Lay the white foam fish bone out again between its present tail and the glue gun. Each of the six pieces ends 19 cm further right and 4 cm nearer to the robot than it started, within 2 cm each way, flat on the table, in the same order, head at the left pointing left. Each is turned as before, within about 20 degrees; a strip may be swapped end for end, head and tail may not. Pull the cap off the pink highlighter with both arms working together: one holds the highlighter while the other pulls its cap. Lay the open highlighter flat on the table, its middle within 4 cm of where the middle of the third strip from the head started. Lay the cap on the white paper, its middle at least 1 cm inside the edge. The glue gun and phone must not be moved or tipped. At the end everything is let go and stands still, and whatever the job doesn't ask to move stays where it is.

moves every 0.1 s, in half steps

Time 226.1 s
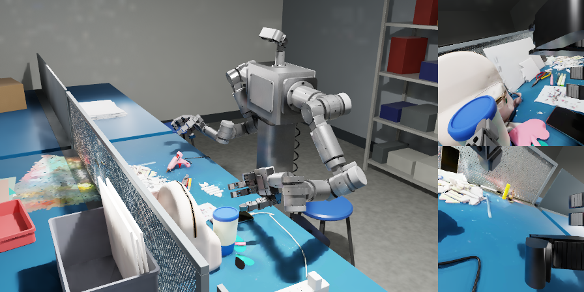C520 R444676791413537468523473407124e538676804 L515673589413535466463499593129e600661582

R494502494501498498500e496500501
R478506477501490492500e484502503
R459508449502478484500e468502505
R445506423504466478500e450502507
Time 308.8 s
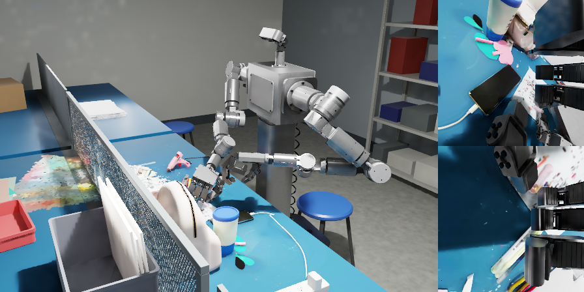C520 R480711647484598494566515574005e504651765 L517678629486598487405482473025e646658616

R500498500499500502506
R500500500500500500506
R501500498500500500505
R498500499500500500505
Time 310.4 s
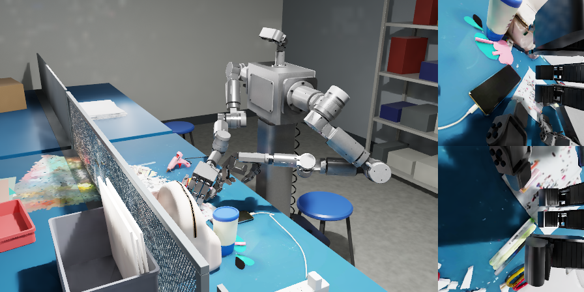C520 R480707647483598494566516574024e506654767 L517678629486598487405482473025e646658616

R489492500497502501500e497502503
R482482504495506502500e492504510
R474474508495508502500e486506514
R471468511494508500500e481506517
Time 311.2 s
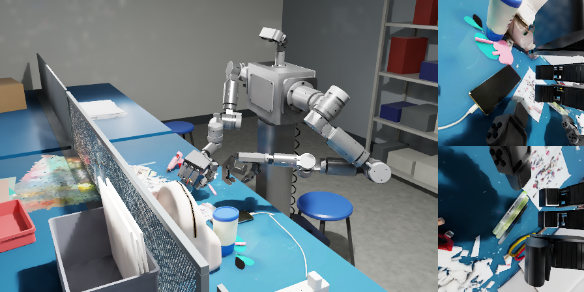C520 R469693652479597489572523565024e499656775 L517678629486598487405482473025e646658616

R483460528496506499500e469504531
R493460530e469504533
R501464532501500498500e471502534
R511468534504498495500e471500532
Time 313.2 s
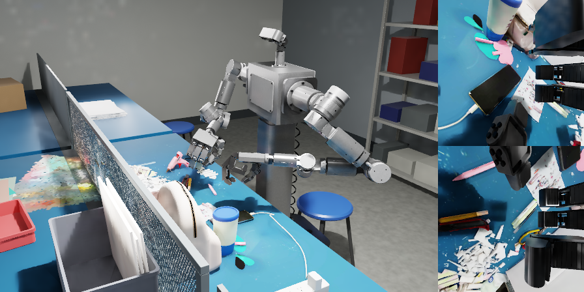C520 R478677670483598494566516573024e485656791 L517678629486598487405482473025e646658616

hold
hold
hold
hold
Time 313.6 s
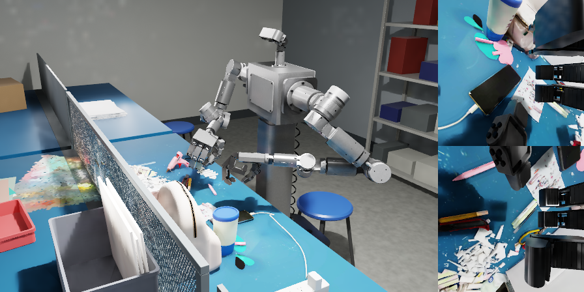C520 R478677670483598494566516573024e485656791 L517678629486598487405482473025e646658616

done
